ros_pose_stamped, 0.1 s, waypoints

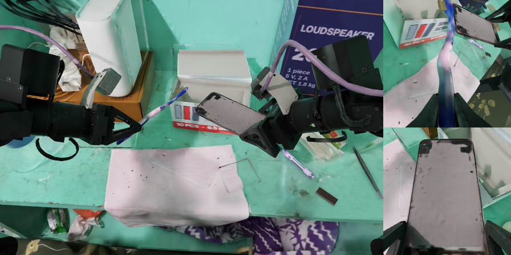R 256 -126 141, 43 59 -68, 81 -59 -1, 77. L 239 118 154, 32 -78 -54, -59 -61 53, 15. Camera -76 3 532, 64 0 -77, 0 -100 0
right_pose: {position: {x: 0.2559, y: -0.1255, z: 0.1414}, orientation: {x: -0.818, y: -0.414, z: -0.355, w: 0.183}}
right_gripper: {position: 0.0772}
left_pose: {position: {x: 0.2390, y: 0.1177, z: 0.1538}, orientation: {x: 0.850, y: -0.215, z: 0.286, w: 0.385}}
left_gripper: {position: 0.0146}

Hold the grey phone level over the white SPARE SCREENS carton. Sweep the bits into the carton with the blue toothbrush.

right_pose: {position: {x: 0.2258, y: -0.0775, z: 0.1137}, orientation: {x: -0.782, y: -0.440, z: -0.390, w: 0.209}}
right_gripper: {position: 0.0365}
left_pose: {position: {x: 0.2305, y: 0.2326, z: 0.1094}, orientation: {x: 0.867, y: -0.292, z: 0.350, w: 0.202}}
left_gripper: {position: 0.0000}
